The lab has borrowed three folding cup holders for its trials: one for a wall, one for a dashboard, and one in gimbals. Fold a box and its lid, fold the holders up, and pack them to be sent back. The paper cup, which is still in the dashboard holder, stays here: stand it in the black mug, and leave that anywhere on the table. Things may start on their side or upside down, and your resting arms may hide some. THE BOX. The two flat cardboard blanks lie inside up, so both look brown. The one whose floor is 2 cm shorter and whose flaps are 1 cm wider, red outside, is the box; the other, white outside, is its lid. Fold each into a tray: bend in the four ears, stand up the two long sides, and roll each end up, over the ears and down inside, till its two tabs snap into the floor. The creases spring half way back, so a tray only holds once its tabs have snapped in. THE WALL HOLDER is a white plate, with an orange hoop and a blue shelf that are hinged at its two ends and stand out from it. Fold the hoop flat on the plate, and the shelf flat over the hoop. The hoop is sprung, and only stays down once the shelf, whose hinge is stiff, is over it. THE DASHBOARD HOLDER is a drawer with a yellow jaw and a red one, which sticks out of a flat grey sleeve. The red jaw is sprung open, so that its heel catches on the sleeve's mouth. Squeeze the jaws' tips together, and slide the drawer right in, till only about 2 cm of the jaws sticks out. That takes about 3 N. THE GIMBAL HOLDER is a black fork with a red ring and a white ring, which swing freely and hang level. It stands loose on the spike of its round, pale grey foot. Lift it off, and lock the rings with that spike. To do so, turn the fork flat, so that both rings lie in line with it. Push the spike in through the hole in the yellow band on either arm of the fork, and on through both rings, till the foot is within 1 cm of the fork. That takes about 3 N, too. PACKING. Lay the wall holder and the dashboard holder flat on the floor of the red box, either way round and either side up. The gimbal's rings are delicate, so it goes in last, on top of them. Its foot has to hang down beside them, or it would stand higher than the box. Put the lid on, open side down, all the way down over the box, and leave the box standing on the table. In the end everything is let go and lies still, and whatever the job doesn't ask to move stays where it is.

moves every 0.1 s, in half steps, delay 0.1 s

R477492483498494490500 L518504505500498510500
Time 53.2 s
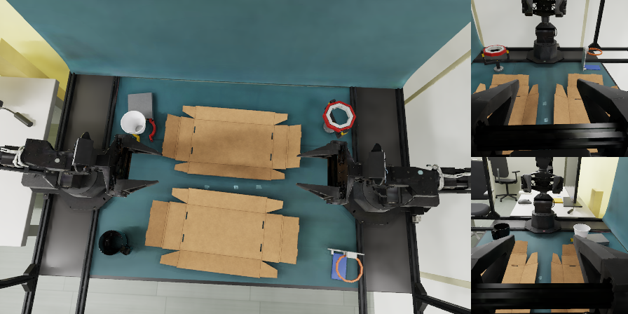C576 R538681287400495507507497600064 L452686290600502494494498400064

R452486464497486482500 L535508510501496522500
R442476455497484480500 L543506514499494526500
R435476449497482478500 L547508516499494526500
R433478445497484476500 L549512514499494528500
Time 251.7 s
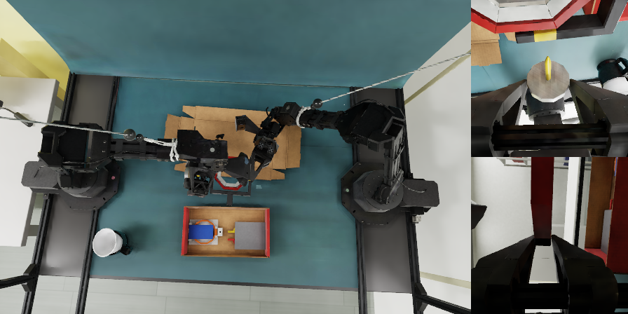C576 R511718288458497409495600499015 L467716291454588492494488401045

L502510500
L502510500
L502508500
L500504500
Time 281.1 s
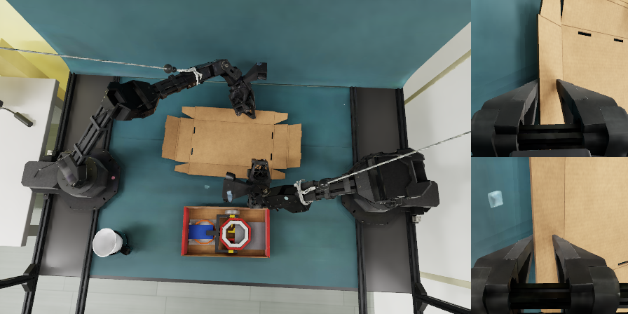C576 R512754297480587546508455589016 L518752351552572453492450414016

R495462518502502506495 L501476486500500500495
R495462522502502506500 L501478486500502500487
R495462526502502506500 L505478486500502500489
R493462522500502508500 L503484488
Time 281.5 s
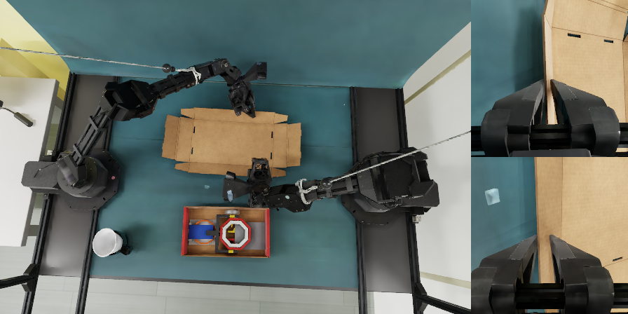C576 R513752298481587546507455589011 L518750350551572453492450414004

R493466518500502508500 L504484492
R493470518502504508500 L504484492
R493472516502502508500 L504484492
R493472516502502506500 L503484488518502497498
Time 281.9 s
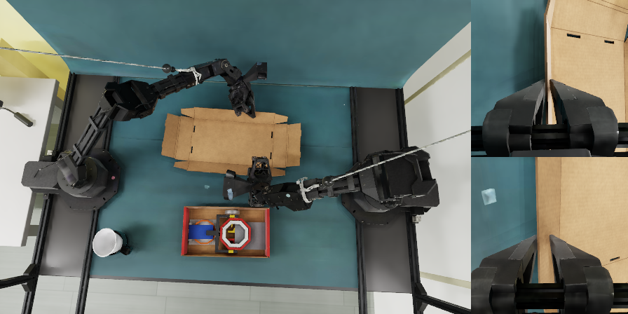C576 R513751299480587545507455589011 L518750350551572453492450414003

R493472516502502506500 L501486482532502496498
R493472516502502506500 L505484478544502494498
R493472514502502508500 L503490476546504494498
R493470520502502508511 L505492476546504496498
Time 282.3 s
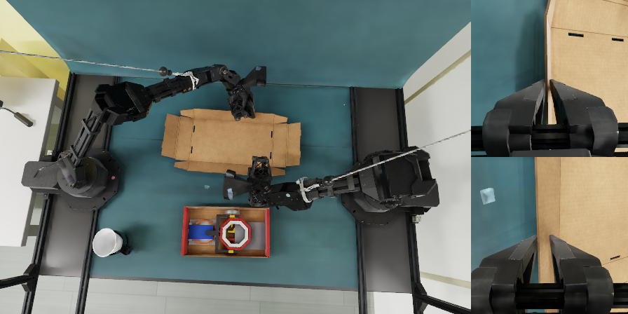C576 R513751299481587546507455589011 L517749349553578467492466406003

R491468524502502508511 L503498476542504496498
R493466528502502508519 L503498478542502496498
R495464530502502508514 L501498482542502496499
R497466520502502508515 L501500484526502499499
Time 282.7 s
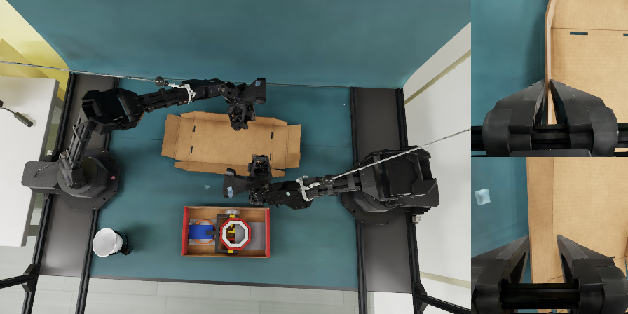C576 R513751300481587546508455589031 L518749346555583488491491401003

R500472508502500506508 L501500488512502499499
R504476506 L500500494
R506478502502500506508
R508478498502500506508
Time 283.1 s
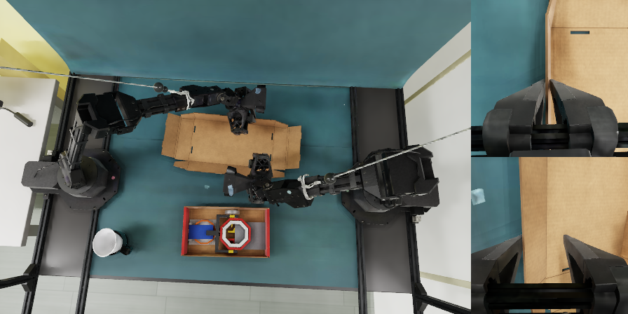C576 R513750301481587546508455589043 L518749345556583494491500400003

R504478494502500506505
R500478494500500506500
R498476498500498506500
R498478500502500506500
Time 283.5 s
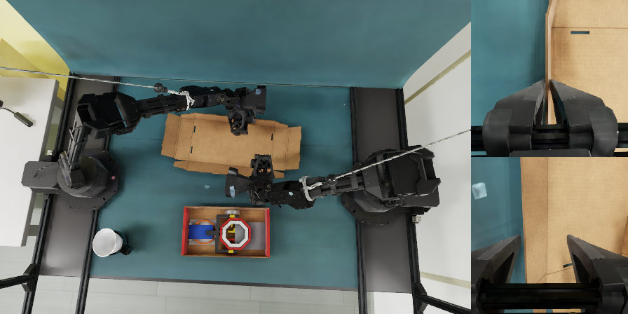C576 R515750300481587546509455589049 L518749344556583495490500400002

R498478502502500506500
R498478502502498506500
R498478502
R498478502
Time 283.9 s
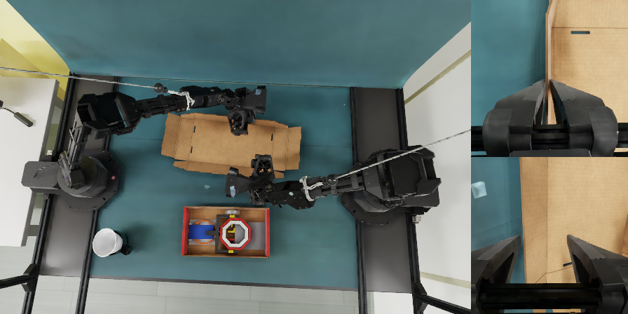C576 R515750300481587546509455589050 L518749344555583495490500400002

R496478502502500506500
R494476500500500506500
R496482500
R496484500
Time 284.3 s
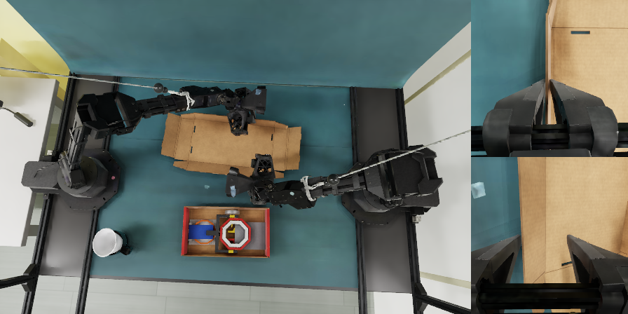C576 R515749300480586546510455589050 L518749344555583495490500400002

R496484502
R496486502
R496486502
R496484502
R496484502
R496486502
R496486502
R496484502
R496486502
R496486502
R496484502
R496484502
R496486502
R496486502
R496484502
R496486502
R496486502
R496484502
R496486502
R496484502
R496484502
R526490499 L500502502
R556492497 L500504500
R570496497 L500508500
